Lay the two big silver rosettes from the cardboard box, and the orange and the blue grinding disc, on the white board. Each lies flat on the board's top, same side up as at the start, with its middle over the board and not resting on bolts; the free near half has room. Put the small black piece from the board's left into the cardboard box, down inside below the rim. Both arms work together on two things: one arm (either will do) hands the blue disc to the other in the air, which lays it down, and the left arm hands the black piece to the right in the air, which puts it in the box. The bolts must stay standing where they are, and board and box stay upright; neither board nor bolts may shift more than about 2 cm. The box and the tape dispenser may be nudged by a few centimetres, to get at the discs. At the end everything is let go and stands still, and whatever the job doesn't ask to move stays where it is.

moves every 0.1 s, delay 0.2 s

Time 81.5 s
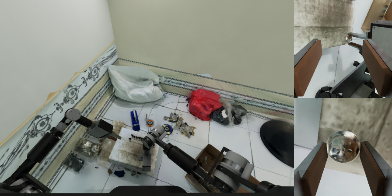C548 R499737323500600500504500600031e568646277 L456699347570571489570429489038e372655277 E500548

R499504499e501499503
R498512498500499500500e503496511
R500517500e504494517
R503513503500500500507e504495514
R503505503e502498506
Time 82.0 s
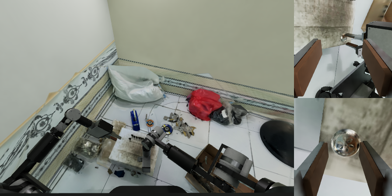C548 R498739322500600500503500600029e568646279 L456699347570571489570429489038e372655277 E500548

R502501502501500499507
R501500501
hold
R501500500500501500507
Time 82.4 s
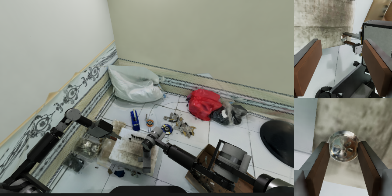C548 R498742323500600500503500600026e569644283 L456699347570571489570429489038e372655277 E500548

hold
hold
R500500500500500500507
R500500500500500500518
